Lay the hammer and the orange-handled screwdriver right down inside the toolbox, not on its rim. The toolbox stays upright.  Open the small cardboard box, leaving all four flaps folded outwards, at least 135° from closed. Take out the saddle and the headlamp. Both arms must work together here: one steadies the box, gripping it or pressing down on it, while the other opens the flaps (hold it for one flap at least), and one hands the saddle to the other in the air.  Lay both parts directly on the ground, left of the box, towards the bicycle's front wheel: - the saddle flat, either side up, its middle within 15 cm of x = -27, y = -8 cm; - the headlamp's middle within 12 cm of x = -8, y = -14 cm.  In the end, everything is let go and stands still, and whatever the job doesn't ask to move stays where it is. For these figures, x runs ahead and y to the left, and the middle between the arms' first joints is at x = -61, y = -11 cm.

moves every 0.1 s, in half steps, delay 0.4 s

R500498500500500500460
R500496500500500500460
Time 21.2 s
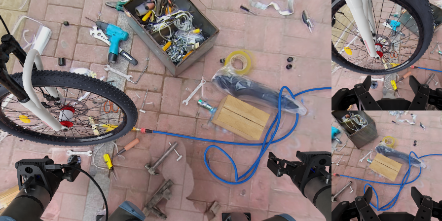C583 R593698243497589546600501504088 L413693238498587549600501502087

R500496500500500500460
R500496500500500500476
R500498500500500500492
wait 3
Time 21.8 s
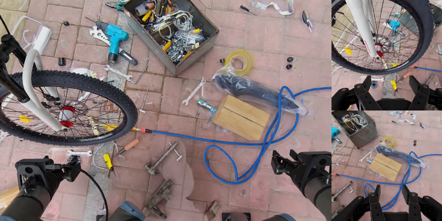C583 R593698243497589546600501504050 L413693238498587549600501502087

R489506508500494498500
R456524527497480494500
R407550548494458491500
R357580564491436485500
R317604563490418481500
R284626551490406478500
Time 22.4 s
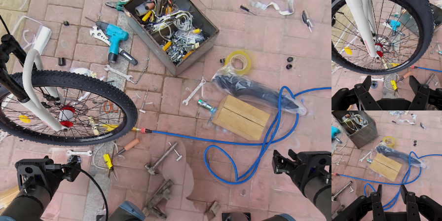C583 R591698244497589546600500508045 L413693238498587549600501502087

R264642524492400477500
R261650496492398479500
R274652467494400481500
R299642446495406483500
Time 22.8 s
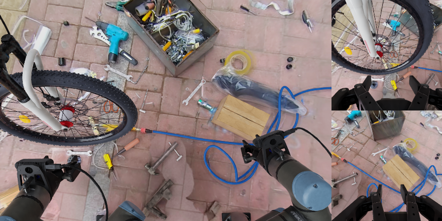C583 R566712254488592538589493545045 L413693238498587549600501502087

R333626436495420485500
R377598440496438489500
R425566457497460493500
R468530480500482498500
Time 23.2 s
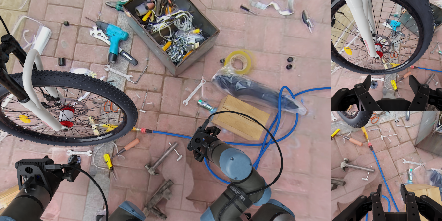C583 R520741252480595522538486592045 L413693238498587549600501502087

R493510493
hold
hold
hold
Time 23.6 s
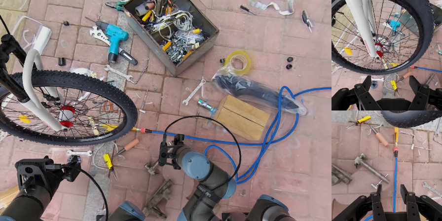C583 R503754244480597514508487599045 L413693238498587549600501502087

hold
R486506503502494500500
R445526510506478499500
R391554516512458498500
R342584516518440497500
R318608506522430496500
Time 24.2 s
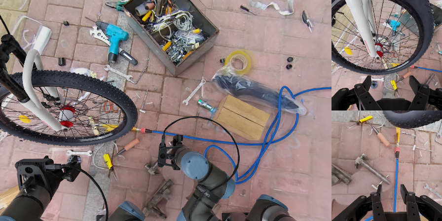C583 R503755244479597515508487599045 L413693238498587549600501502087

R314624494524426496500
R332624483522432496500
R365608477518444497500
R413574480512464498500
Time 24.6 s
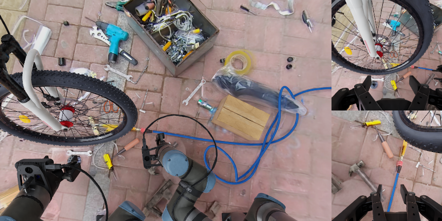C583 R483765246476596517482479596045 L413693238498587549600501502087

R461536489506482499500
R489510498
hold
hold
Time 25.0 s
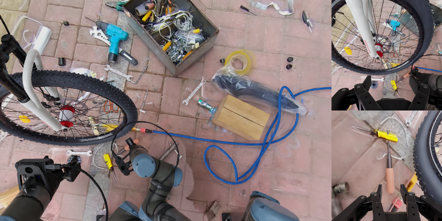C583 R453787243471594518444468577045 L413693238498587549600501502087

hold
R498508500
R496516503
R494518503
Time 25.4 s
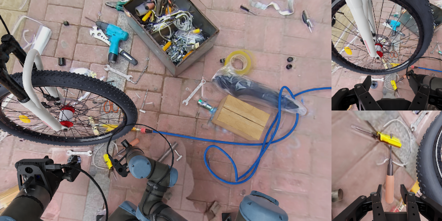C583 R452788243471594518442467575045 L413693238498587549600501502087

R494518503
R496514503
R496514503
R496512503
R496512501
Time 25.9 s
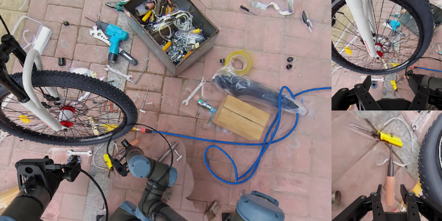C583 R451791243471594518442468575045 L413693238498587549600501502087

R496510501
R496508501
R498508500
R498506500
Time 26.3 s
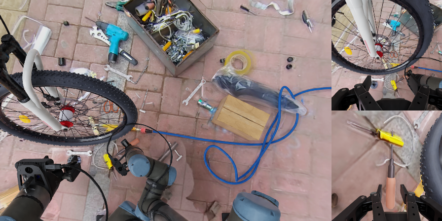C583 R451793243471594518442468575045 L413693238498587549600501502087

R498506500
R498508500500502500500
R498506502
R498506502
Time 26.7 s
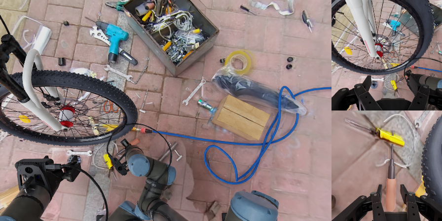C583 R450794243471594518442467575045 L413693238498587549600501502087

R498506500
R498506500
R498506500
R498504500
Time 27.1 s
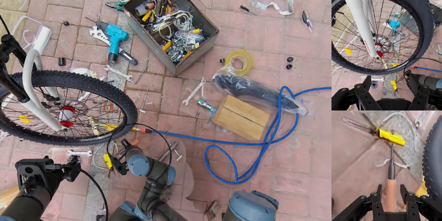C583 R450796243471594519443468575045 L413693238498587549600501502087

hold
hold
R498502500500500500460
R498504502500500500460
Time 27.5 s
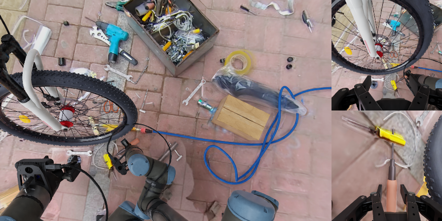C583 R450797244471594519443468575045 L413693238498587549600501502087

R498504502500500500460
R498500500500500500473
R500500500500500500475
R500500500500500500475
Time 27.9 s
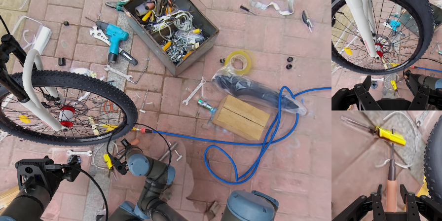C583 R450797244471594519443468575027 L413693238498587549600501502087

R500500500500500500475
hold
hold
R513498502
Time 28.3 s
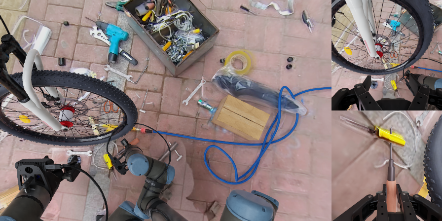C583 R450797244471594519443467575025 L413693238498587549600501502087

R523498504
R531496504
R527496505
R523494504
R519494505
R519494503
R517496503
R515496503
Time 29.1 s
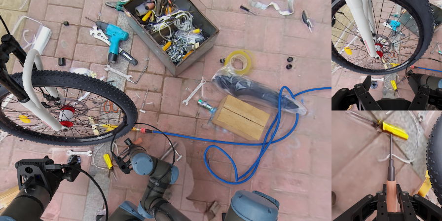C583 R455797245471594519443468575025 L413693238498587549600501502087

R513496504
R511496502
R512486500
R512474500
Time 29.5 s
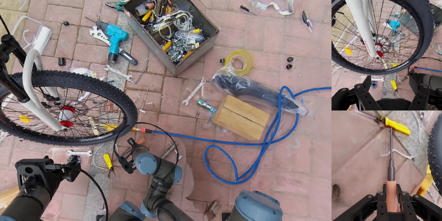C583 R458796245471594519443468575025 L413693238498587549600501502087

R516466499
R512476498
R506488499
hold
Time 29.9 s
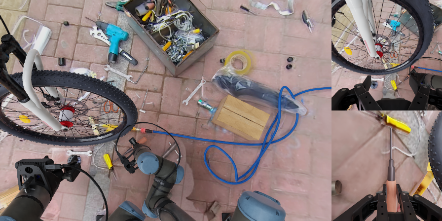C583 R459795245471594519443468575025 L413693238498587549600501502087

hold
hold
R502484502
R509446502501504504490
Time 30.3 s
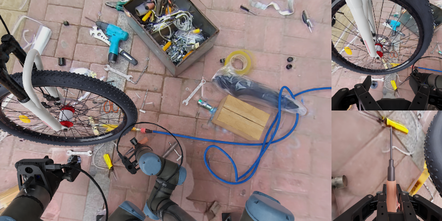C583 R461792245471594519443468575025 L413693238498587549600501502087

R520390506501508508490
R536338505500512512490
R559304501500514512490
R578284491501516514490
R598278481503518516490
R613290473503516516490
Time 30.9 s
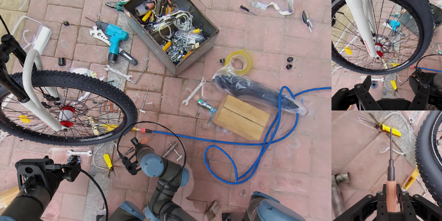C583 R464776246469593520447465577025 L413693238498587549600501502087

R620314465503516514490
R613348462500514512490
R593386466500510510490
R561430478501506508490
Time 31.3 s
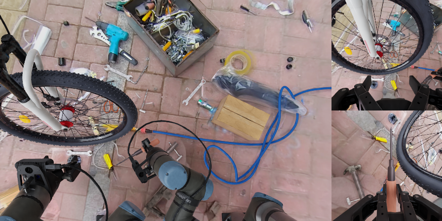C583 R478743244463590524457461581025 L413693238498587549600501502087

R529468491
R508492499
R502504500
hold
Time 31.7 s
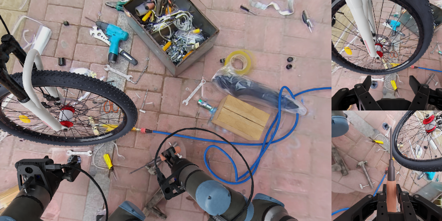C583 R497717237459587527466458584025 L413693238498587549600501502087

hold
hold
R497496505
R489486518
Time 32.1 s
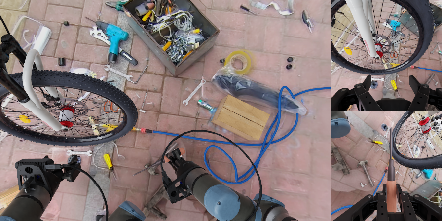C583 R499714237458586528467457584025 L413693238498587549600501502087

R481470540502502502490
R471454564
R466442588505502503490
R460434611507502503490
R460430632509504502490
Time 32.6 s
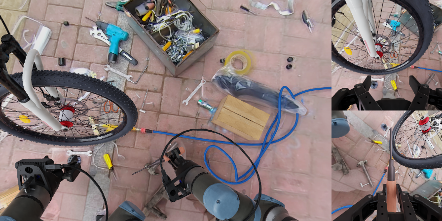C583 R498713239458586528467457584025 L413693238498587549600501502087

R462428654509504502490
R469432673511504502490
R479440691511506502490
R492448705513506502490
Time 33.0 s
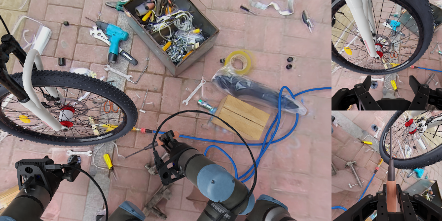C583 R492703255457585532470454583025 L413693238498587549600501502087

R508458714513506502490
R527468719514504501490
R545480719514506499490
R563492714514506499490
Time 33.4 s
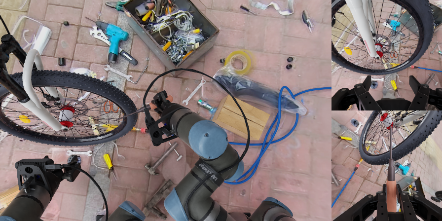C583 R487691286457582539473448581025 L413693238498587549600501502087

R577504705514506499490
R589514693514506497490
R596520675514506497490
R600526654511506496490
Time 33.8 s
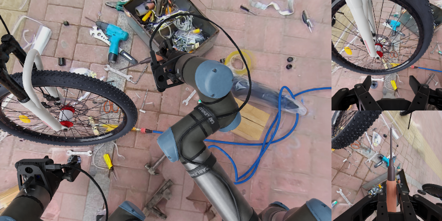C583 R492685325458578547476441577024 L413693238498587549600501502087

R600530632510504498490
R592528609509504496490
R579526585507502497490
R560520560506502497490
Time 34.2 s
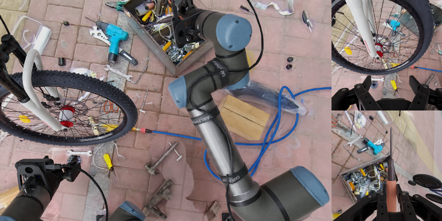C583 R508687359461574555478434572024 L413693238498587549600501502087

R540514537
R515508517
R503502506
hold
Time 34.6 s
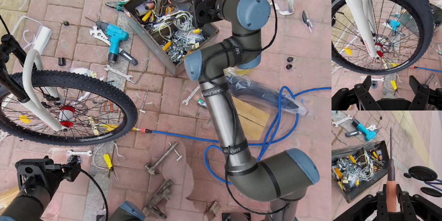C583 R525692379464571561479431569024 L413693238498587549600501502087

hold
hold
R488562512493502497490
R462712536480504490490
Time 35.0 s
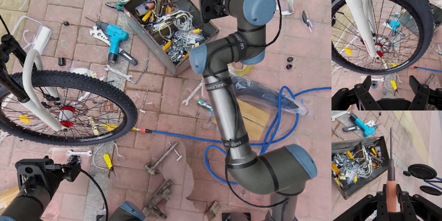C583 R527692381464571561479430568024 L413693238498587549600501502087

R464700533480504492490
R449820532469504486490
R449896510462504481490
R456858504466504482490
R471810477470504483490
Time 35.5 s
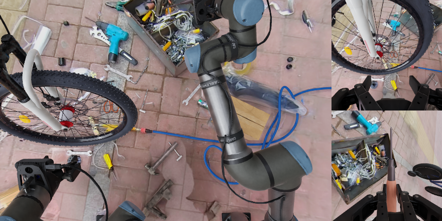C583 R524711385467576556478436573024 L413693238498587549600501502087

R487712474479502488490
R489680476482502489490
R496550491
hold
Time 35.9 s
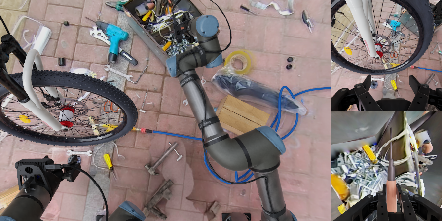C583 R516770387477588541474454585024 L413693238498587549600501502087

hold
hold
hold
R500496500502500500521
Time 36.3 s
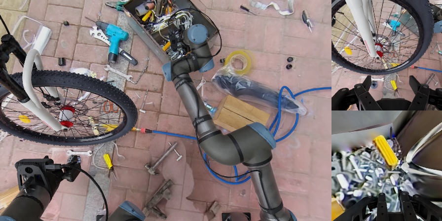C583 R515795383481592533472463589024 L413693238498587549600501502087

R500494500502500500521
R500494500500500500521
R500494502500500500513
R500496502
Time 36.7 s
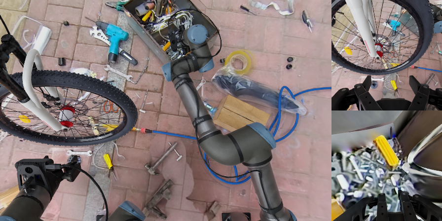C583 R515795383482593533473463589024 L413693238498587549600501502087

hold
hold
hold
hold
